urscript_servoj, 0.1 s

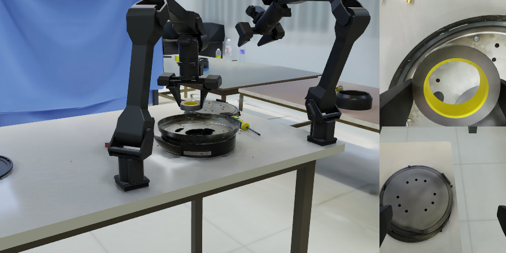R joints 1 71 73 -44 -1 1, 354 -301 273, 74 3 -67, 2 -100 -2, 86. L joints -52 106 88 -66 -1 -4, 230 20 113, 8 -8 -99, -74 -68 -1, 61. Camera -805 625 385, 83 -48 -28, -50 -86 0
servoj([0.0203, 1.2437, 1.2772, -0.7722, -0.0133, 0.0109]) # right
rq_move(0) # right
servoj([-0.9000, 1.8462, 1.5376, -1.1478, -0.0121, -0.0770]) # left
rq_move(73) # left

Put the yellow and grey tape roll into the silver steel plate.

servoj([-0.9076, 1.8401, 1.4969, -1.1165, -0.0132, -0.0858]) # left
rq_move(107) # left
